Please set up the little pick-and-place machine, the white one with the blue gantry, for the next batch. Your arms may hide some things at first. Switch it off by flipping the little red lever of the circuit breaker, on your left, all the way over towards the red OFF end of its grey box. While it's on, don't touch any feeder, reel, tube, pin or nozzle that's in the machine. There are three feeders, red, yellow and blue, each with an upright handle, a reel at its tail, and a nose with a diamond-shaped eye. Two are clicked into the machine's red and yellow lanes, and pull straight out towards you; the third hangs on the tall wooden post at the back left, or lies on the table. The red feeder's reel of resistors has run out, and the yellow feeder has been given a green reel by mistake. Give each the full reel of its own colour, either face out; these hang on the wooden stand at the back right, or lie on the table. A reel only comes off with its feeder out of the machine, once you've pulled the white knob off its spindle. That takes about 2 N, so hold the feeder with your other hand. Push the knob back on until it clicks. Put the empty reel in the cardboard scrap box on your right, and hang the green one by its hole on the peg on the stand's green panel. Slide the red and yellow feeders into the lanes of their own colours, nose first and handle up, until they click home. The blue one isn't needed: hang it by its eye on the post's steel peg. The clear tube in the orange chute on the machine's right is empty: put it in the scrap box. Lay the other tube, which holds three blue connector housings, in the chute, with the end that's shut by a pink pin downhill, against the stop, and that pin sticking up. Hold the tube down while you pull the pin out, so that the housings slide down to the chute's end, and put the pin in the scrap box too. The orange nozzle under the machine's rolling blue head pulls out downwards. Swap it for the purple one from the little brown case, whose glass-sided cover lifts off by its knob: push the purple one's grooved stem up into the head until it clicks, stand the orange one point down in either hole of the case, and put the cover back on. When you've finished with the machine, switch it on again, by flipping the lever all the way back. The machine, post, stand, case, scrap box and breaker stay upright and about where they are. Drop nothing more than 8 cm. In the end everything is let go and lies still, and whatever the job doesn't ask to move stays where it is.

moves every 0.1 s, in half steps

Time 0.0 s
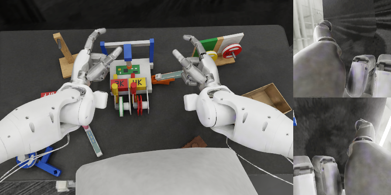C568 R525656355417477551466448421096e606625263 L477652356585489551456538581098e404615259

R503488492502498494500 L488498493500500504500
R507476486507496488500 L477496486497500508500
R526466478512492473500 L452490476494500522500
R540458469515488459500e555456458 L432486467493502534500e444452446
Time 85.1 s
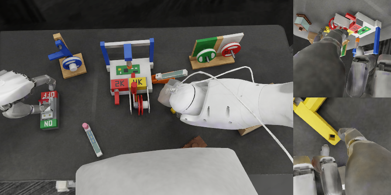C568 R525702325529596503555486418032e581594283 L436657318535592518519474595033e384591221

R486448521497510516500 L592534531499514516500
R483444537494516530500 L609540538500520520500
R478430558493522536500 L615544541500524524500
R470418572493526540500 L617546541498526528500
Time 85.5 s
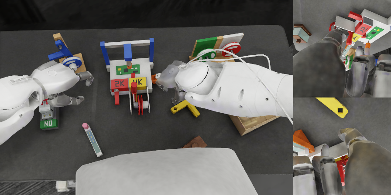C568 R521690333511599497548492413032e586591281 L455665325524596514534478592033e388594239

R464414581495528540500 L617546543498528528500
R457416585495530536500 L615544543496530528500
R451424587498528530496 L602538536496526524500
R449432586498528526500 L590534529496524522500
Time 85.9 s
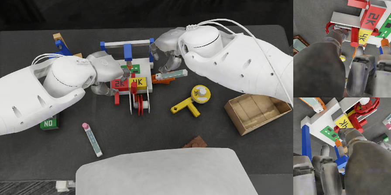C568 R510670354479598495525501403032e583592282 L480676335504600508557492582033e405598265

R452450579496524522500 L568530523497518518500
R455466571497522516500 L557526516497516514500
R460484555497518512500 L533524511497510510500
R467498544497514508500 L518518505500506506500
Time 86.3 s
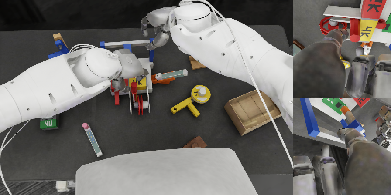C568 R502663368468595498511501401031e573596285 L490681339495600506565498576033e416600274

R478510526498508504500 L506510500
R483516511
R494510504
hold
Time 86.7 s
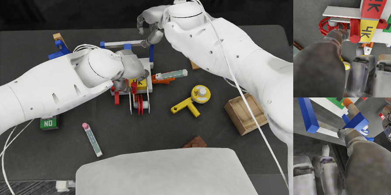C568 R498665371466594498507500400031e566600286 L491682339494600506566499575033e418600274

hold
hold
R496512500 L500514502498498504500
R492522499 L500528504498498506500
R488526499 L500534504
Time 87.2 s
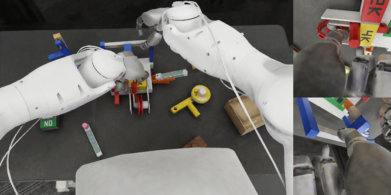C568 R498668371466594498507500400031e565601286 L490686339492600505565502576033e420602275

R488528501 L498534504500500502500
R490524499 L498530500
R492520499 L500524500
R496510500502498500471 L500512502500500500474
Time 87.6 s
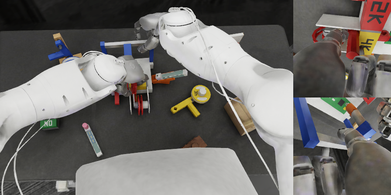C568 R496673371466594498508500400020e562605286 L490692340491599505565502576025e422604276

R498502500500498500471 L500502500500500500474
R500500500500500500493 L500500500500500500494
R500498500500500500492 L500500500500500500494
R500498500500500500492 L500500500500500500494
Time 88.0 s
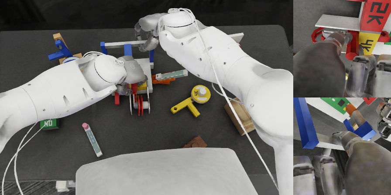C568 R496673371467594498508500400010e562605286 L490692339491599505565503576018e422605276

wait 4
R500500500
R500502500
L500500496
L501500490
L501500484
L502500480
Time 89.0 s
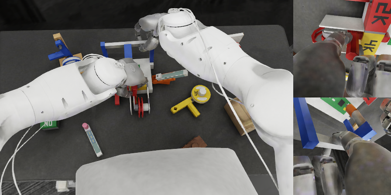C568 R496673371467594498508500400010e562605286 L490692337491599505565503576018e420604275

L502500468
L503500458
L504500452
L504500448
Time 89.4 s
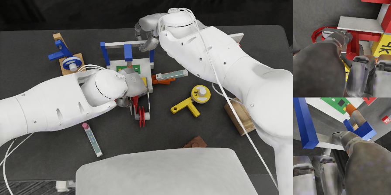C568 R496673371466594498508500400010e562605286 L491692328490599505565503576017e416604273

L501500460
L502500472
L501500488
hold
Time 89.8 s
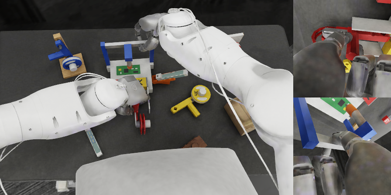C568 R496673371466594498508500400010e562605286 L492692323491599505565503576017e414604271

hold
hold
R500500500500500500522 L500486496
R500500500500500500522 L501474492
R504486500500500500515 L501462488503498490490
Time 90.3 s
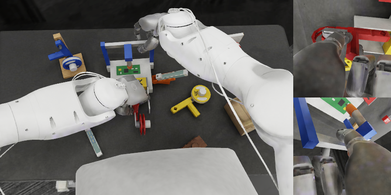C568 R496673371466594498508501400026e562604286 L492688321492600505565502576017e412602270

R510474501 L501452484504496478490
R516466503 L501450482505492462490
R516464501 L504450478508490448490
R515470485497498508500 L504450474509490440490
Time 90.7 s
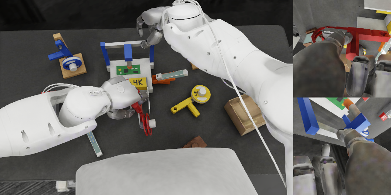C568 R498666371465594497509500400027e568600285 L493677317524597510557477579017e401602260

R516476469497494516500 L506450472509490436490
R522478444494490526500 L506456474508490444490
R526476420491488533500 L506460476508492452490
R534476398493486540507 L506466478507494460490
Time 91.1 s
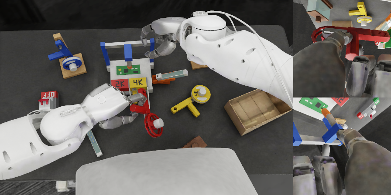C568 R502661355446583489518498402029e586598281 L495667311559578519537452579017e394605250

R535476382495482544507 L506470480504494468490
R539478381495484540507 L505476484504496480490
R539480379497486536505 L505482488503498488490
R537482378500488530500 L502490494500498494490
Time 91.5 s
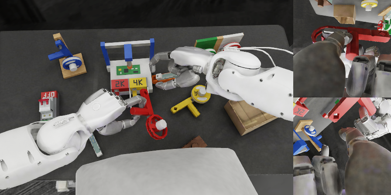C568 R509656328426564479530503405036e608601267 L496663308569569522528446579017e393606247

R537484382500490524500
R534488398500492520500
R529490412503494516500
R520494427503496510500
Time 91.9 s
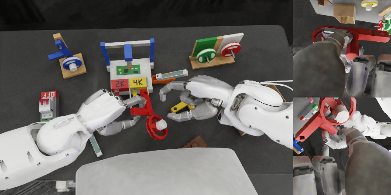C568 R515653307419553475535509407036e620603253 L496663308569569522528446579017e393606247

R514498443501498508500
R507502462502498506500
R502506478
R499504490
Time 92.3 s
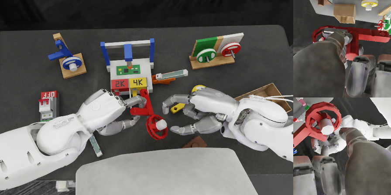C568 R517654300418551475536511407036e623604248 L496662308569569522528446579017e393606247

hold
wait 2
R494510498500498504500
R488520495499496508500
R482522495500496506500
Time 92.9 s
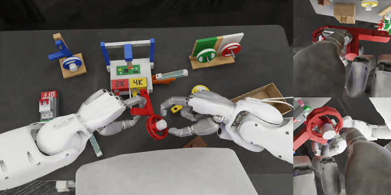C568 R515656299417548473536512408036e622605250 L496662308569569522528446579017e393606247

R480522494
R484518495
R488514497
R494508498500500500472
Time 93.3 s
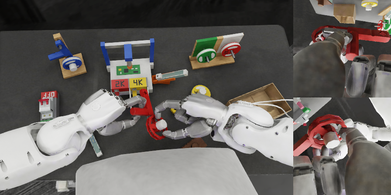C568 R512660298416547473537512408036e620607253 L496662308569569522528446579017e393606247

R498502498500500500472
R500500500500500500491
R500500500500500500491
R500500500500500500491
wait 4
R504496500
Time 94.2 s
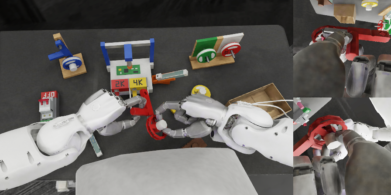C568 R512660298416547473537512408022e620607253 L496662308569569522528446579017e393606247

R510490503
R516482503
R520476504
R520476506
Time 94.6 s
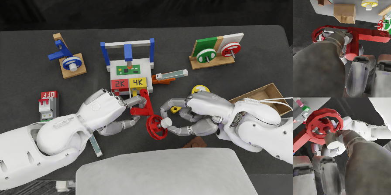C568 R515656299416548473537512408022e622606250 L496662308569569522528446579017e393606247

R520478506
R512486503
R502496500
hold
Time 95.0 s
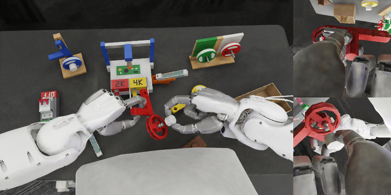C568 R517654300416547473537512408022e623605249 L496662308569569522528446579017e393606247

hold
R510508505500498498490
R517516511502496494490
R523540514503492484490
R529560516506488476490
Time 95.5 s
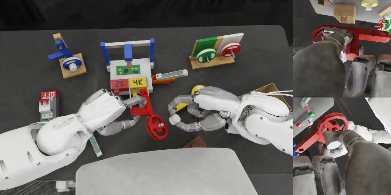C568 R522661302422555470542511410022e622605251 L496662308569569522528446579017e393606247

R517586509508488469490
R502608502511488461490
R482612495513490459490
R469610490515492459490
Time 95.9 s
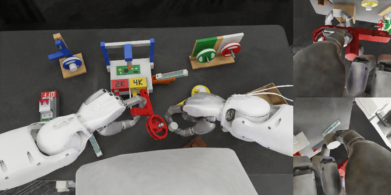C568 R521684302444578471551505414022e615605260 L496662308569569522528446579017e393606247

R461592489515494463490
R457572489515496467490
R461554489512496471490
R467540489512496475490
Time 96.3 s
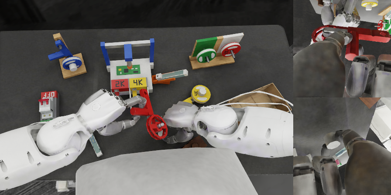C568 R513699300466592479554501416022e605607270 L496662308569569522528446579017e393606247

R481534493509498485490e475516518
R494534496503498492490e485520507
R500530500
R498524500
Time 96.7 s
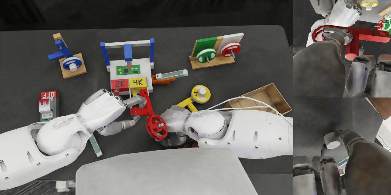C568 R511705300472594481555500416022e601610273 L496662308569569522528446579017e393606247

R500518500
R500512498
R500506500500500500521
R500502500500500500521
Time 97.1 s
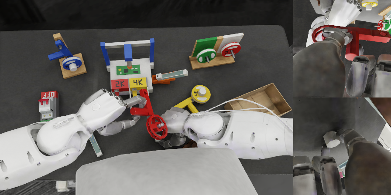C568 R511708300472594481555500416025e600612273 L496662308569569522528446579017e393606247

R498500500500500500513
hold
hold
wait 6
R504488502
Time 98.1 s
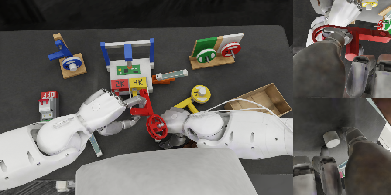C568 R511707300472594481555500416038e600611273 L496662308569569522528446579017e393606247

R510474505
R515460509502500504500
R519452511501500508500
R535444515503500516505
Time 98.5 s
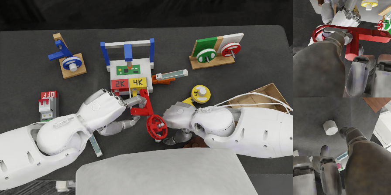C568 R514700301469593482555502417038e604608270 L496662308569569522528446579017e393606247

R549436516504498526505
R553418516510490533526
R551402516515482537525
R527394508526472532530
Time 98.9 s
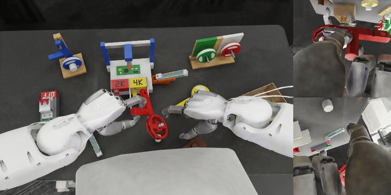C568 R524679304447583485561525425069e617603258 L496662308569569522528446579017e393606247

R506394500534468525521
R485406493539468517510
R471420488541470509500
R465446485534476507500
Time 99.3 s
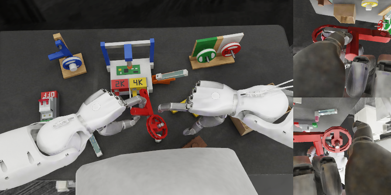C568 R520660303440580495571551452084e620600254 L496662308569569522528446579017e393606247

R467470485528482504500
R473490490520488502500
R480502494512492501500
R490504497504496500500
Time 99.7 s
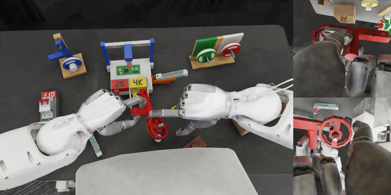C568 R515658301439579500574557465084e619599256 L496662308569569522528446579017e393606247

hold
hold
hold
R494512498500498504500
R486524497499498508500
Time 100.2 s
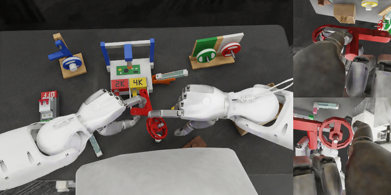C568 R514660301437578499573559465084e618600257 L496662308569569522528446579017e393606247

R482526495
R480524494
R482520497
R484516497
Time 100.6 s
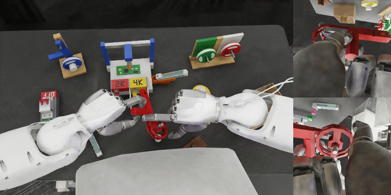C568 R511664300436577499572560465084e615602261 L496662308569569522528446579017e393606247

R492508497500500502469
R498502498500500502469
R500500500500500500490e498492504
R500500500500500500493e498492504
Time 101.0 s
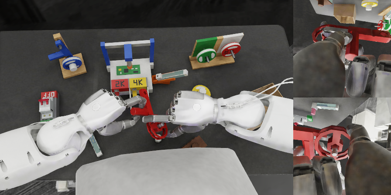C568 R509665299436576499572560465064e614602262 L496662308569569522528446579017e393606247

R500500500502498500493
R500500500502500500493
hold
hold
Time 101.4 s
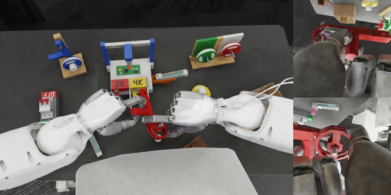C568 R509665299435576500572560466064e614602262 L496662308569569522528446579017e393606247

hold
hold
R510490503
R518480505
R526474506
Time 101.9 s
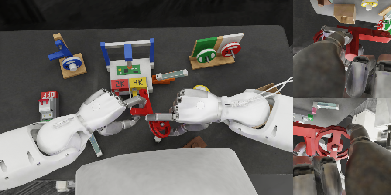C568 R511663300435576500572561466064e615601260 L496662308569569522528446579017e393606247

R530472506
R524478506498504496490
R516486505496508494490
R527494510493520483490
